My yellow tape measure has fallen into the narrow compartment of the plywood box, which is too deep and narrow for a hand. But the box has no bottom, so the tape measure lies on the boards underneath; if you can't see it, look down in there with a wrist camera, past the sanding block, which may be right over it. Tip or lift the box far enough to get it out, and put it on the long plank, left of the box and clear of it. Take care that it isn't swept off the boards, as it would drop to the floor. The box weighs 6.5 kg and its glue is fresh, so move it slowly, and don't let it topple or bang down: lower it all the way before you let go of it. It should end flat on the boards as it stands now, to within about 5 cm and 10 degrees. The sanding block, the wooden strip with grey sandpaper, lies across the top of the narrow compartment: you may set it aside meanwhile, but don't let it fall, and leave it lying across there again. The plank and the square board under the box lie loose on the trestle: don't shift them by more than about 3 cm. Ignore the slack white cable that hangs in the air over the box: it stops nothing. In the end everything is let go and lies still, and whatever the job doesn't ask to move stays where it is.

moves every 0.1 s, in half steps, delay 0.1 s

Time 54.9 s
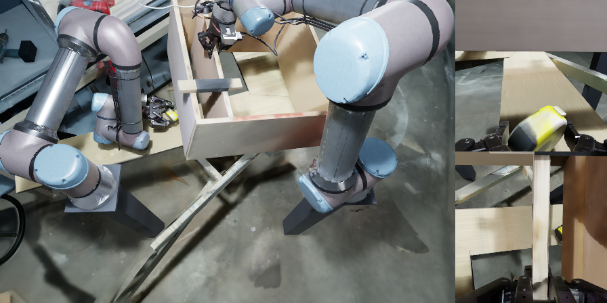C567 R488706430475597499405476479019 L444784415586550511513499401071

R506494505 L486496495
R505494506 L488496497
R505494506 L490496497
R505494506 L490498497
R506494505 L490498497500502500490
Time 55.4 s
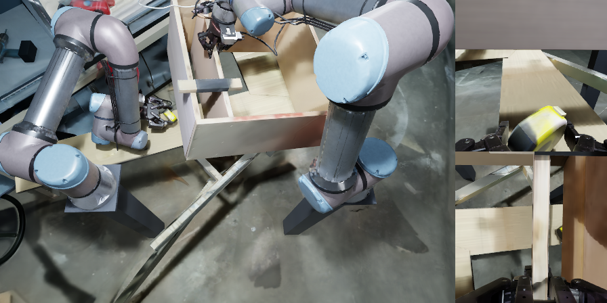C567 R488706430475597499405476479019 L442784414586550510512499401071

R506494505 L490498497
R506494505 L490496497
R506494505 L492496499
R506494505 L493496498
R505494506 L493496498
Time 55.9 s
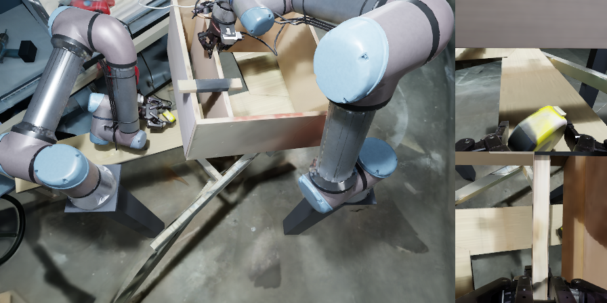C567 R488706430475597499405476479019 L441784414586550509511499401071

R505494506 L493496498500502500490
R505494506 L490498497
R506494505 L490498497
R506494505 L493498498
R506494505 L496498498
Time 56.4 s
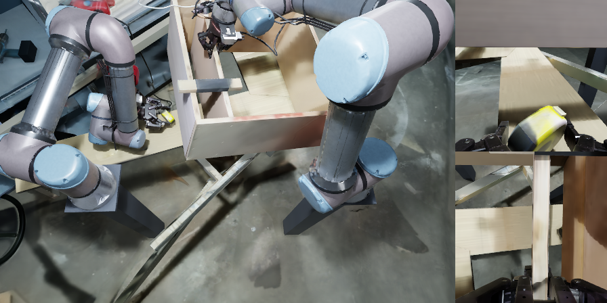C567 R488706430475597499405476479019 L440784413586550509511499401071

R506494505 L497496500
R505494506
R505494506
R505494506
R506494505
R506494505
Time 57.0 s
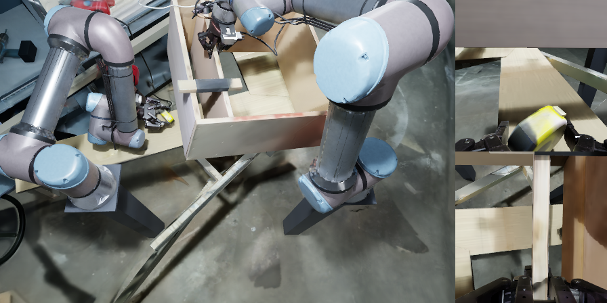C567 R488706430475597499405476479019 L439783413586550508510499401071

R506494505
R506494505
R505494506
R505494506
R505494506
R505496506 L496502495500502500490
R502496506 L491502492
R499498506 L484502485500504500490
R498502507 L477502479500506500490
R495504506500502497490 L474502475500508500490
R492506506 L473502473500508500490
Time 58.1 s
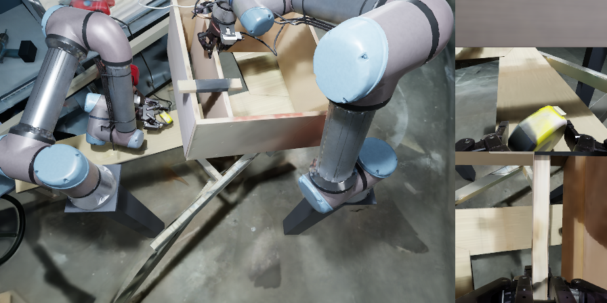C567 R487706430475597499405476479019 L437783411586550507508499400071

R489508506501502494490 L471500471500508500490
R489510506501502494490 L469500471500508500490
R486512505502502493490 L469500471500508500490
R486512505502500493490 L469500471500508500490
R485514506502500493490 L469502471500508500490
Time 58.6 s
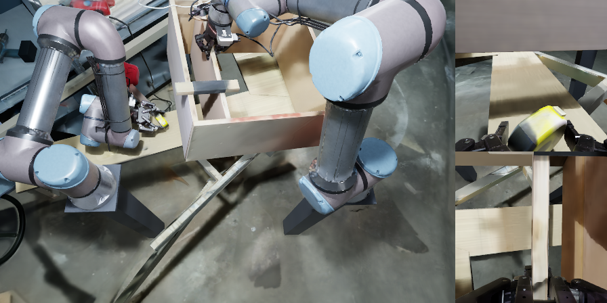C567 R485709430478598499405478479019 L433784407587550503504499400071

R484514505502500493490 L469502471500508500490
R484514505502500493490 L469502471500508500490
R484514505502502493490 L469500471500508500490
R484516505502502493490 L470500470500508500490
R482516506502502493490 L470500470500508500490
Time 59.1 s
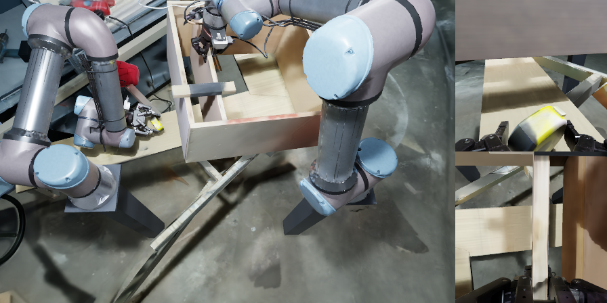C567 R483712430482598499404482479019 L428784403587550500500499400071

R482516506502500493490 L469502468500508500490
R482516506502500493490 L467502469500508500490
R482516506502500493490 L473506473500508500490
R484514505502500493490 L476508478500506500490
R484514505502502493490 L484512485
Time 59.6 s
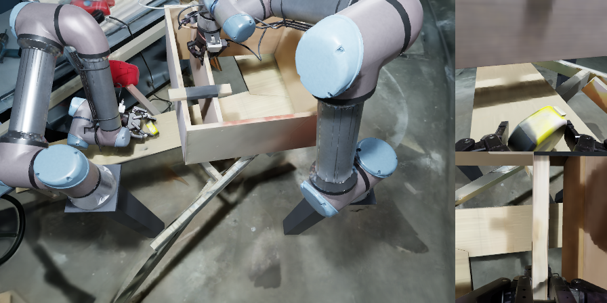C567 R480715430485599500403486479019 L424784398586550496496499400071

R485514506502502493490 L489516488
R484514505502502493490 L492514493
R484516505502500493490 L496512495
R484516505502500493490 L498510497
R484516505502500493490 L499508498
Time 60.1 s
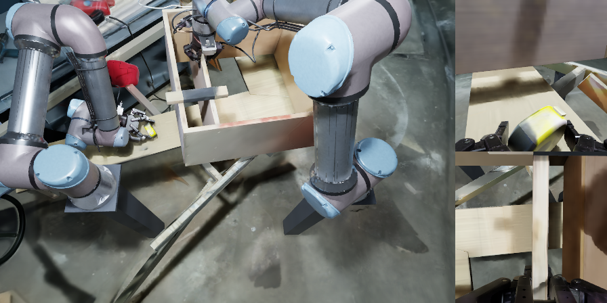C567 R477718430489599500403489479019 L422786397586550495495499400071

R485514506501500494490 L499506498
R485514506501500494490 L500504500
R485514506 L500504500500500500514
R485512506502502493490
R486512505504502495490 L500502500500500500509
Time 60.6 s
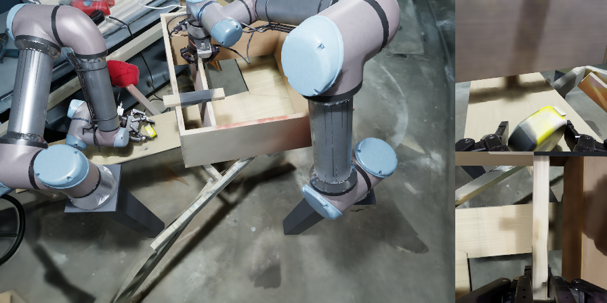C567 R475722430492600500403492479019 L422787397586550495495499400071

R486510505504502495490 L500500500500500500509
R488510507504500495490 L500500500500500500515
R488510507
R488508507502500496490 L500500500500500500506
R489508506 L500500500500500500507
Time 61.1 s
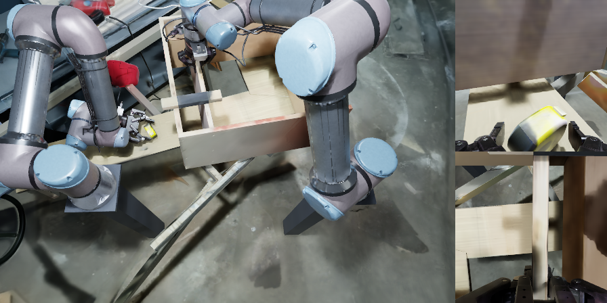C567 R473725429495600500402495479019 L422787397586550495495499400082

R489506506502500496490
R490506507
R492504506
R492504506502502496490
R492502506
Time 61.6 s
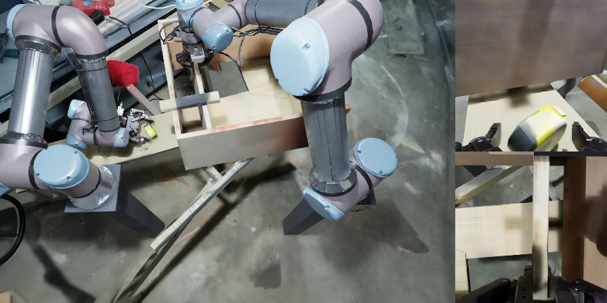C567 R471727429497600500402497479019 L422787397586550495495499400087

R492502506
R495500506
R495500506
R495498506502500499490
R495498506
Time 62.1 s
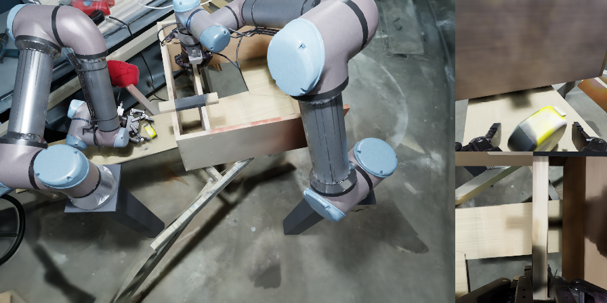C567 R471729429498600500402498479019 L422787397586550495495499400087

R495498506
R496498508503500498490
R496496508
R496496508
R497496510
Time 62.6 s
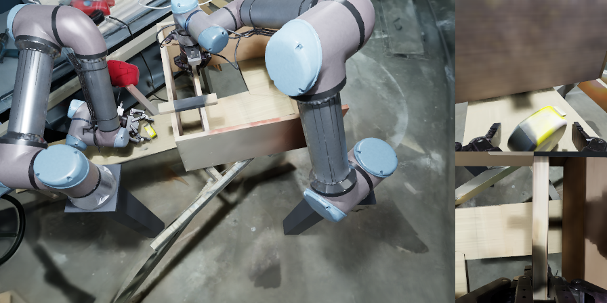C567 R470730429500600500402500479019 L422787397586550495495499400087

R496496511502500499490
R496496511
R494496509
R494496509
R496498508502502499490
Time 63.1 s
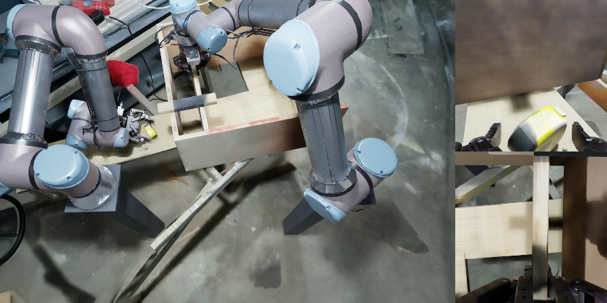C567 R469730430500600500402500479019 L422787397586550495495499400087

R496498505
R496498505
R497500502500500500490
hold
R497502502
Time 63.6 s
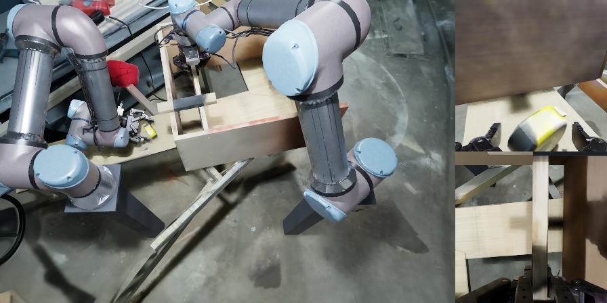C567 R469731430501600500402501479019 L422787397586550495495499400087

R497502500
R497504500
R497504500
R497504500
R497504500
R497504500500500500522
R497504500499500498522
R497502500500500500539
R497500500500500500539
R497486500500500500538
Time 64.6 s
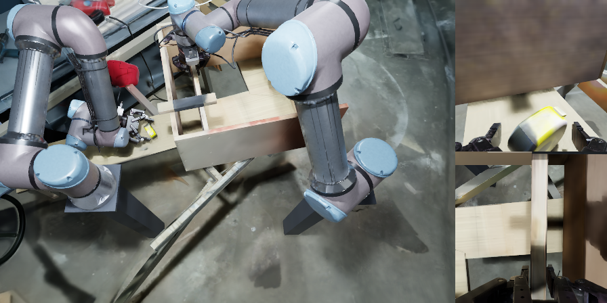C567 R469731430501600500402501479033 L422787397586550495495499400087

R498476501500500500524
R498474501500500500511
R498468501500500500512
R498468501500500500507
R500468500500500500506
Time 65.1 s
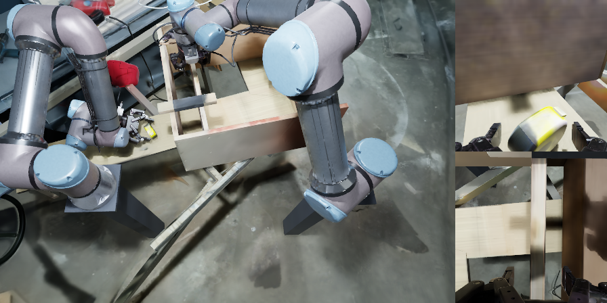C567 R469728430502600500402501479064 L422787397586550495495499400087

R500468500501500502512
R500468500501500502507
R500470500501500502507
R498472501500500500506
R498474501500500500507
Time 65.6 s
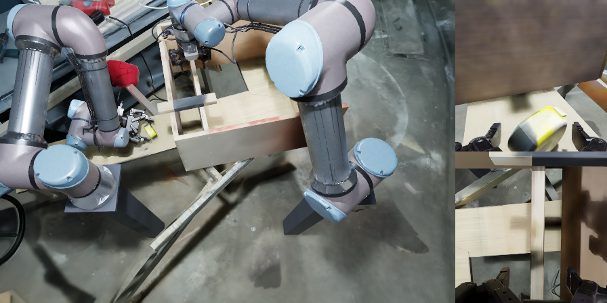C567 R469725430501600500402501479075 L422787397586550495495499400087

R498476501500500500507
R498478501500500500506
R500480500500500500506
R500482500
R500482500
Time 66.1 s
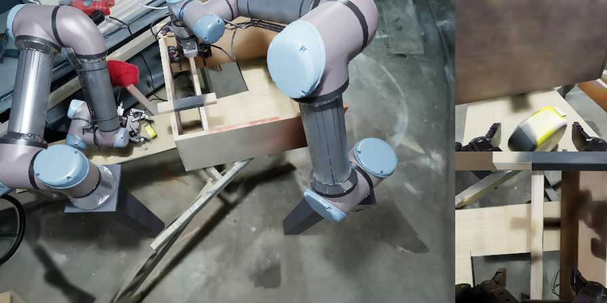C567 R469722430502600500402501479082 L422787397586550495495499400087

R500484500
R500486500501500502506
R500486500501500502506
R498486501501500502506
R500488500500500500506
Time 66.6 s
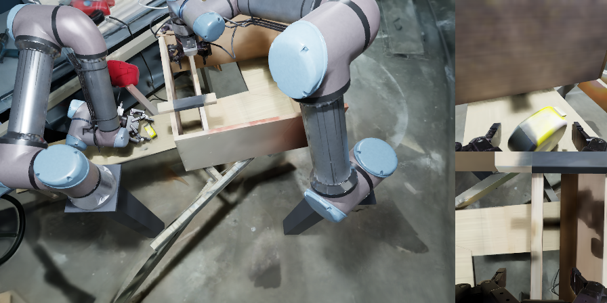C567 R469720430501600500402501479087 L422787397586550495495499400087

R500488500
R500488500
R498488501
R498488501
R500488500
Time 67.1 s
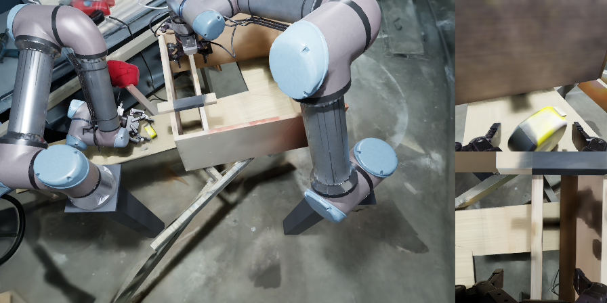C567 R469719430502600500402502479088 L422787397586550495495499400087

R500486500
R499486498
R500488500
R500490500
R500494500
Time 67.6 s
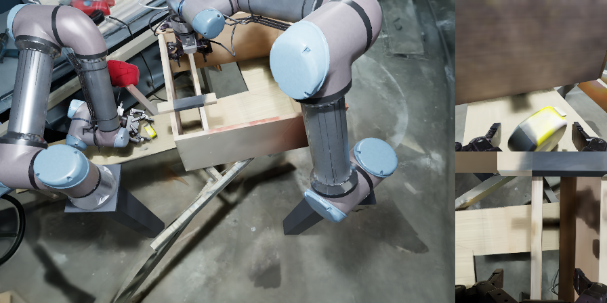C567 R469718430502600500402502479088 L422787397586550495495499400087

R500494500
R498496501
R498496501
hold
hold
hold
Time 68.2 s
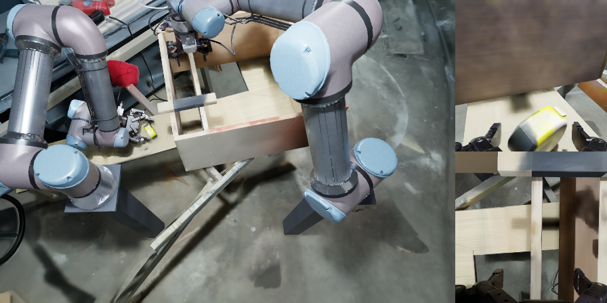C567 R469717430501600500402501479088 L422787397586550495495499400087

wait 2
L497494500
L494488499501500504500
L490478500500500507500
L486470501502500509500
L484466502501500512500
L481462501501500512500
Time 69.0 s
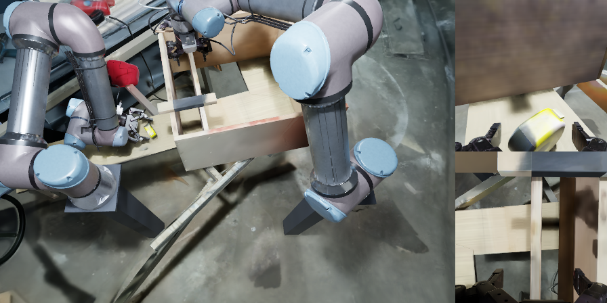C567 R469717430501600500402501479088 L421785397585553495495499400087

L481462501501500512500
L480460503501500512500
L480460503501500512500
L480460503501500512500
L480460503502502513500
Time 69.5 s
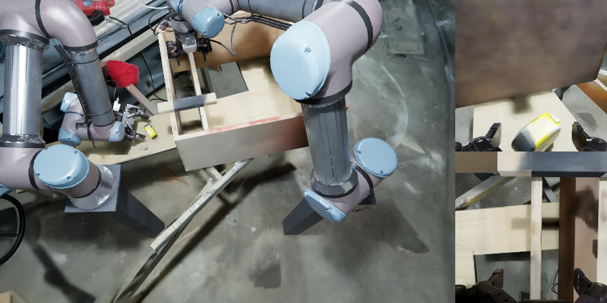C567 R469717430501600500402501479088 L418779397582558495495499400087

L480460500502502513500
L480462500502500513500
L480462500501500512500
L486470501500500510500
L490480500499500506500
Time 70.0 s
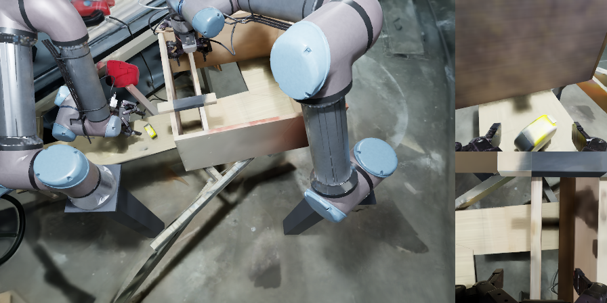C567 R469717430501600500402501479088 L415773398578563496495500400087

L494488502
L497494500
L498496501
hold
hold
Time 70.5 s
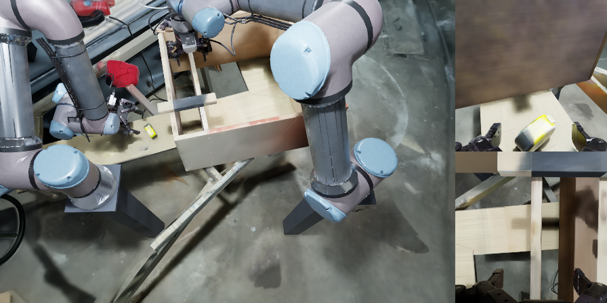C567 R469717430501600500402501479088 L415772398577564495495499400087

hold
hold
hold
hold
hold
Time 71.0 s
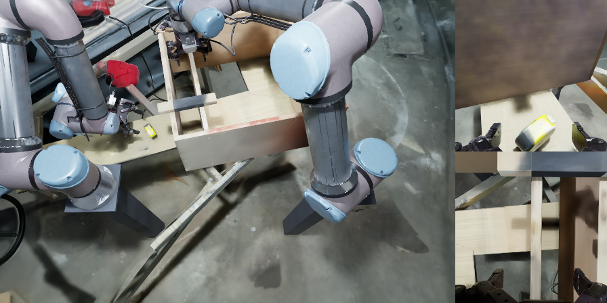C567 R469717430501600500402501479088 L415772398577564495494499400087

hold
hold
hold
hold
hold
